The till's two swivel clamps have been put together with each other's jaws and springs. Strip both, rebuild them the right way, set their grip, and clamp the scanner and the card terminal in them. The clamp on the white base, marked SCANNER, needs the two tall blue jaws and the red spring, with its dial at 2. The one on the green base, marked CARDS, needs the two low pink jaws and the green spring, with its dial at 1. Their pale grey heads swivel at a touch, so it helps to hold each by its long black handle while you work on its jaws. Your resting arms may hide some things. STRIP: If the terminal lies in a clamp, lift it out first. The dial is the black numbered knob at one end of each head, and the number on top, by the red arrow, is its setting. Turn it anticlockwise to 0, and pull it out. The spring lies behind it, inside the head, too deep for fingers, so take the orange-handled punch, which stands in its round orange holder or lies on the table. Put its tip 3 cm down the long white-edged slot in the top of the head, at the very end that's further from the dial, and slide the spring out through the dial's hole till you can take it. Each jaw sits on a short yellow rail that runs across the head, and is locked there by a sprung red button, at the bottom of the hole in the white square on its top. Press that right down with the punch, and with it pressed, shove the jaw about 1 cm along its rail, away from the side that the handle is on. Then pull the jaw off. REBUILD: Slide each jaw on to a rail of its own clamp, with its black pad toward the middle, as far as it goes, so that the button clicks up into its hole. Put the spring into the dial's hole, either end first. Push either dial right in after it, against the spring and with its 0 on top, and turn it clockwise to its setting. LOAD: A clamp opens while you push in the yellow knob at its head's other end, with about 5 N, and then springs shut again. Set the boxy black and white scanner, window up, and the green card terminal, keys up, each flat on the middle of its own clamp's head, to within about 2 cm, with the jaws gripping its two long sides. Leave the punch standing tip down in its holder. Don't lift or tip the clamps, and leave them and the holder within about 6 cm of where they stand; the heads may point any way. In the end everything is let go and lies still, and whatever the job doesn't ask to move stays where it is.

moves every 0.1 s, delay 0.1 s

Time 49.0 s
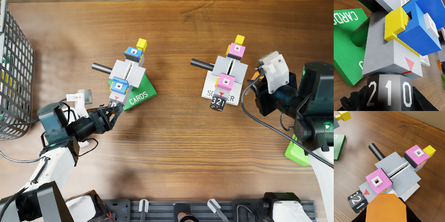C572 R549670322460563566584497554020 L462703318566540564565428477040

R479504499498505499490
R480501502499506499490
R476498503499506498490
R467495502500505499490
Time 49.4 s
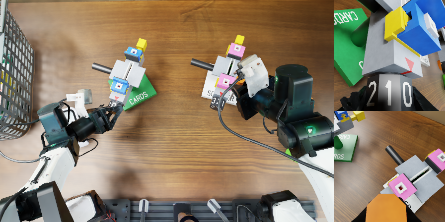C572 R538669320458565564583498556020 L462703318566540564565428477040

R478496506500506499490
R479497507500506499490
R474496507500506498490
R465494505500504498490
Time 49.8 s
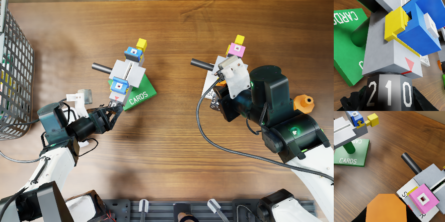C572 R527667318456565563582499558020 L462703318566540564565428477040

R476497507500506498490
R477497508500506499490
R473497507500506498490
R464496506501504499490
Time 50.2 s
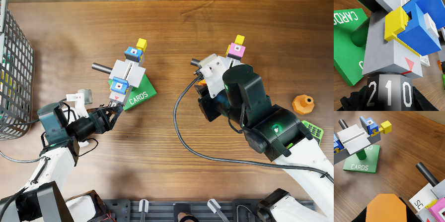C572 R515664318455565562581500559020 L462703318566540564565428477040

R475499507501505498490
R476499508500505498490
R471496510501505498490
R462495508501503499490
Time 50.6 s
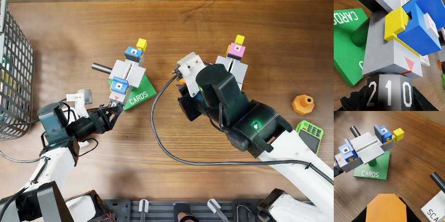C572 R502661318454564561580500560020 L462703318566540564565428477040

R473500507500504498490
R474501509500504498490
R470499511501504498490
R462498511501502498490
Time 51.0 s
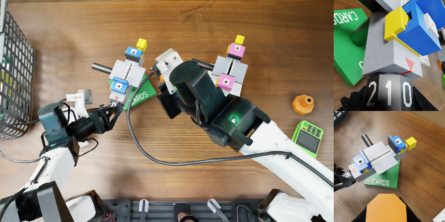C572 R492659319452564560579501561020 L462703318566540564565428477040

R472502509501503497490
R474502512501503498490
R476502515501502498490
R474502515
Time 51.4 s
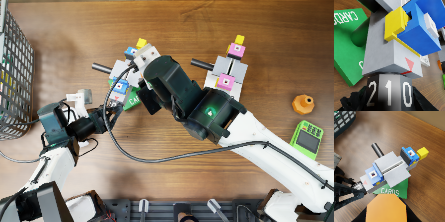C572 R482657321451564559578502563020 L462703318566540564565428477040

R477505513500501497490
R480506510500501497490
R487506508501502498490
R490507509
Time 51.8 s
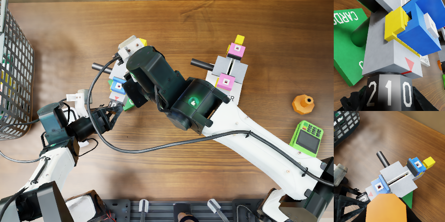C572 R476656324450564558577502564020 L462703318566540564565428477040

R491507510501502498490
R490508511
R491509511500501497490
R491509511
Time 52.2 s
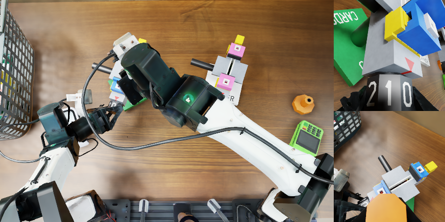C572 R473655326450564558577502564020 L462703318566540564565428477040

R491509511
R492509511500500498490
R495510509
R497511507500501497490
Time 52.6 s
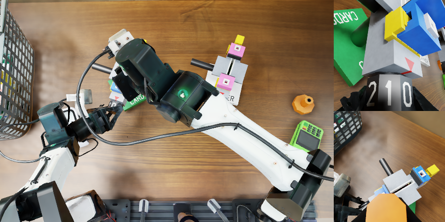C572 R471655326449564558576502565020 L462703318566540564565428477040

R498510507501501497490
R498511507501501497490
R498511507501501497490
R498511507500501497490
R498510506500501497490
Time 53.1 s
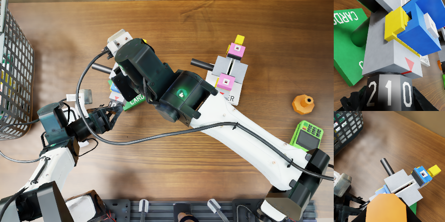C572 R471657327449565557576502565020 L462703318566540564565428477040

R499505505
R501499503
R502496502
R502497502
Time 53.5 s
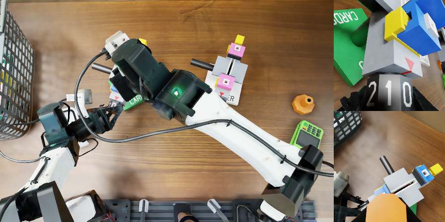C572 R470658328450566557576501565020 L462703318566540564565428477040

R502499502
R502499501
hold
hold
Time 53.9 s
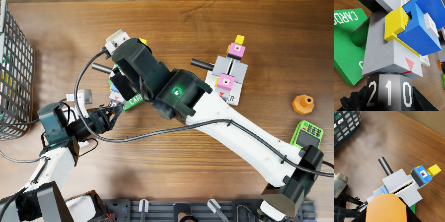C572 R470658328451565558576500565020 L462703318566540564565428477040

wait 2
R490502503
R482504506501500500490
R482507505
R483514504
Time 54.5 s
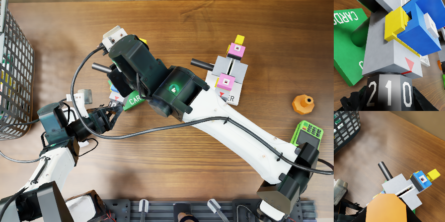C572 R468658331451564559577500564020 L462703318566540564565428477040

R482512501
R481508500
R483507499
R486506499
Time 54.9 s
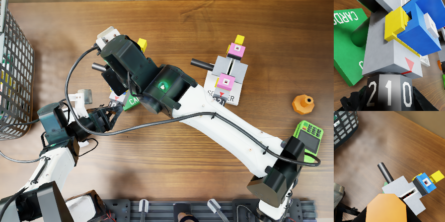C572 R465661332452565559577499564020 L462703318566540564565428477040

R489507498
R491509497
R492511496
R494516494499499500490
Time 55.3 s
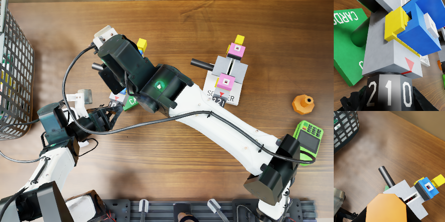C572 R463660334451563560577499564020 L462703318566540564565428477040

R495519493
R497519492498498497490
R497513492
R497512492
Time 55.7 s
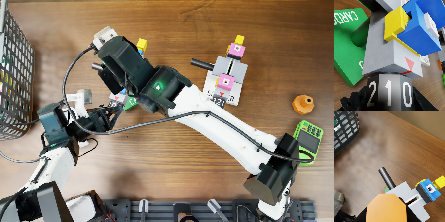C572 R463662334451563560577499564020 L462703318566540564565428477040

R497512492
R497511492
R498508493
R499504496
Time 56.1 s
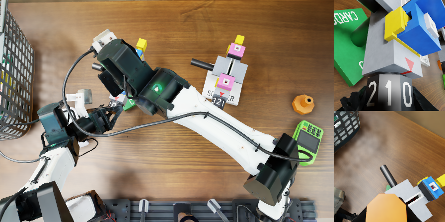C572 R462665332451564559576499565020 L462703318566540564565428477040

hold
hold
hold
R500501498
R500503497
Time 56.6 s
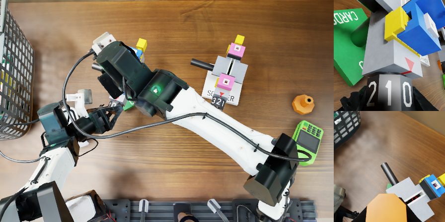C572 R462666332451565559576499565020 L462703318566540564565428477040

R500505496
R501503496
R501498497
R502494498
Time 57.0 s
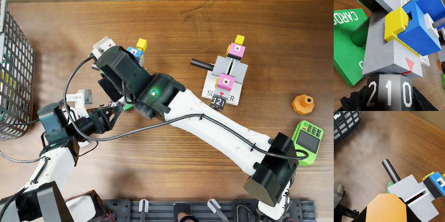C572 R461670331452566558576498565020 L462703318566540564565428477040

R502490499
R503490500
R502490500
R502490500
R502492500
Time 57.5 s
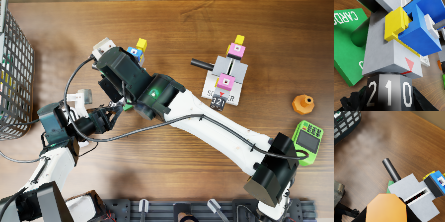C572 R462669331451565558576499565020 L462703318566540564565428477040

R502494500
R501498500
hold
hold
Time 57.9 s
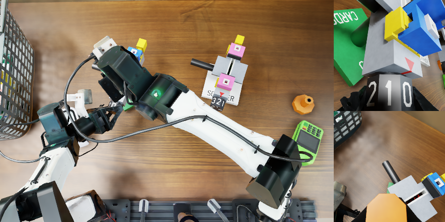C572 R462667331451564559576499565020 L462703318566540564565428477040

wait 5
R500504500
R500506501
R500508500
R500507500
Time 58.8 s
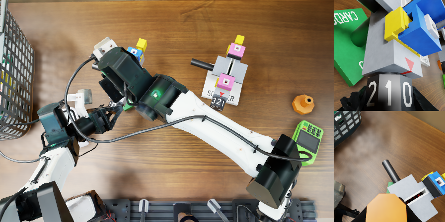C572 R462669331451564559576499565020 L462703318566540564565428477040

R500507500
R500507500
R501504500
hold
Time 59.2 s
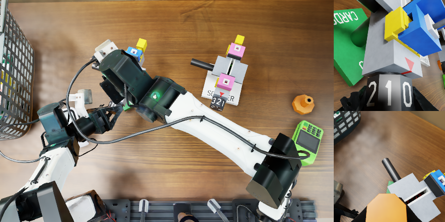C572 R462671331451564559576499565020 L462703318566540564565428477040

hold
hold
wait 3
R500505501
R500510501
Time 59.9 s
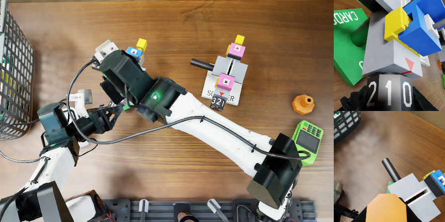C572 R462671331451564559576499565020 L462703318566540564565428477040

R499513501
R499514501
R500514501
R500514501
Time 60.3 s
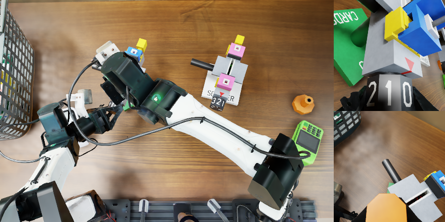C572 R462672331449562560576499565020 L462703318566540564565428477040

R502514500
R505514499
R507514498
R508514497498500498490
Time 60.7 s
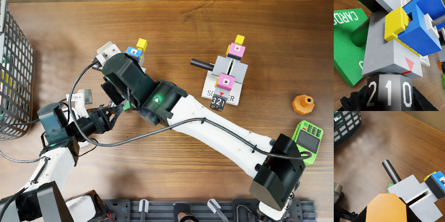C572 R462672331449561560576499565020 L462703318566540564565428477040

R509514497497500497490
R509514497497500497490
R506513498497500497490
R505513499497500497490
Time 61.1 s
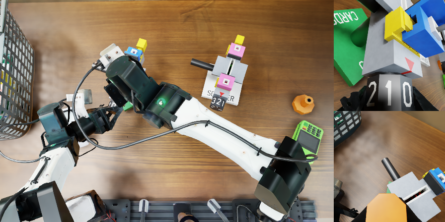C572 R464672329449561560576500565020 L462703318566540564565428477040

R503510501497500497490
R501506501497500497490
R500502501497500497490
R499497502498500498490
R498494503
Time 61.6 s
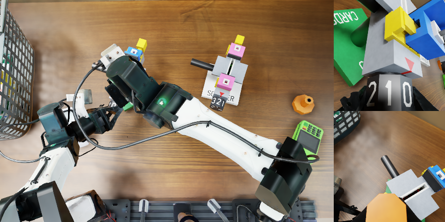C572 R465672329451563560576499565020 L462703318566540564565428477040

R496491503
R494488504
R493486504
R492485504
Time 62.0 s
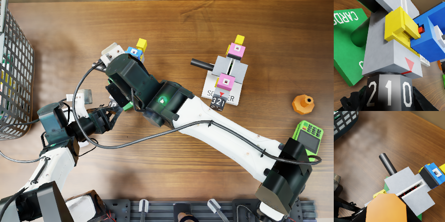C572 R466669329452564559577498564020 L462703318566540564565428477040

R493486504
R493491505
R493497505
R493500504
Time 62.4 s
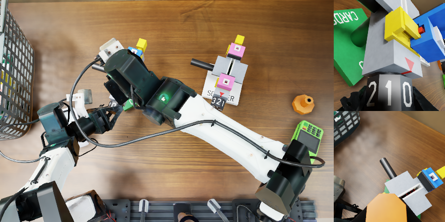C572 R465666329451564560577498564020 L462703318566540564565428477040

R493501504
R493501504
R494502503
R496504502
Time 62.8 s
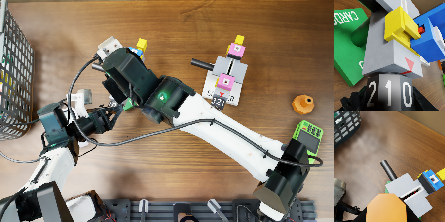C572 R464666330450564559576499565020 L462703318566540564565428477040

R498503501
hold
hold
hold
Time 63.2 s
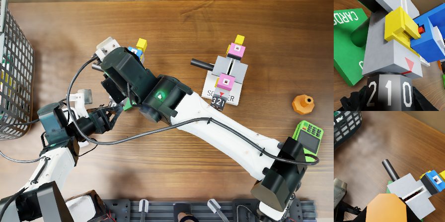C572 R463666330450564559576499565020 L462703318566540564565428477040

R501491501
R501482501
R503480516
R506484530
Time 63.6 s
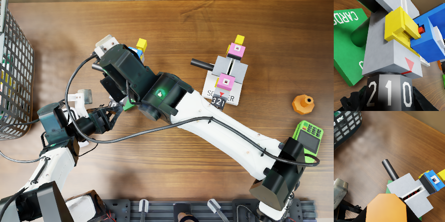C572 R464660332450564559576500565020 L462703318566540564565428477040

R507495527
R508503529
R507503530500497498490
R503500525501496499490
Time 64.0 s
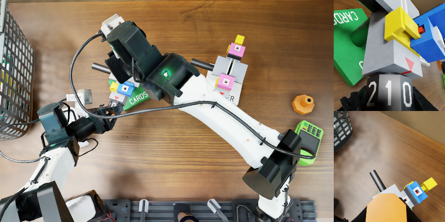C572 R467660342451564559578501563020 L462703318566540564565428477040

R506500528501497498490
R505500526501497498490
R503499525501497499490
R502501517501497499490
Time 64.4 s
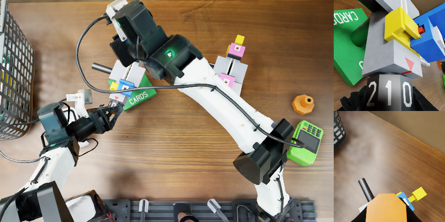C572 R470660352452564560578500563020 L462703318566540564565428477040

R501504514501497499490
R500505511501497499490
R501506511501497499490
R502507510
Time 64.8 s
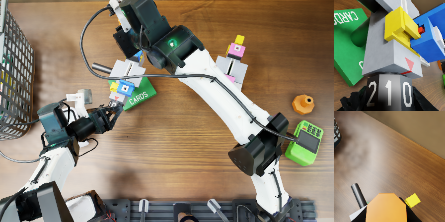C572 R471660357451564560577500563020 L462703318566540564565428477040

R501505508
R499505504
R498506502
R498509501
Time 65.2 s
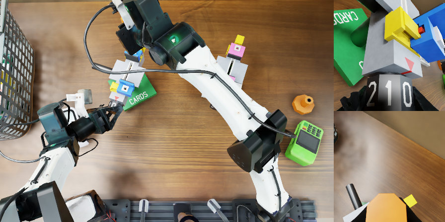C572 R471661359450563560577500564020 L462703318566540564565428477040

R499514500
R501515498499498497490
R502510498
R501507498
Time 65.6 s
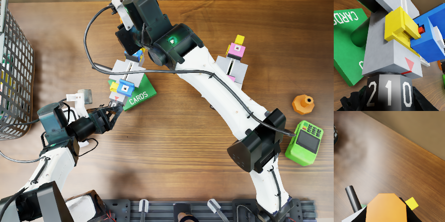C572 R471663359450563560577500564020 L462703318566540564565428477040

R501507498
R502507498
R501504498
hold
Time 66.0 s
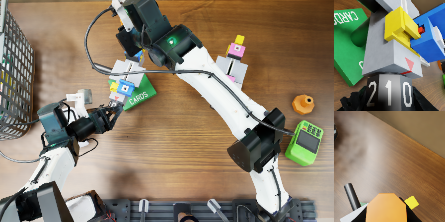C572 R471666359451565558576499565020 L462703318566540564565428477040

R501496499
R501496499
R501495499
R501493499
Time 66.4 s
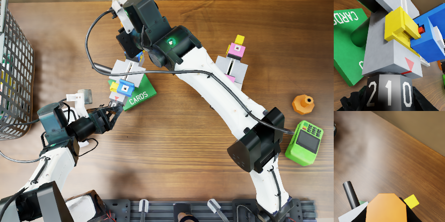C572 R471667359451565558576499565020 L462703318566540564565428477040

R501492499
R501493499
R502495499
R503499499
R503503499
R503507499
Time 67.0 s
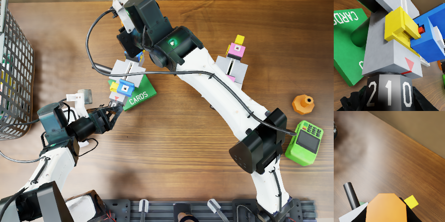C572 R472666359450564559576499565020 L462703318566540564565428477040

R502507500
R501504500
hold
hold
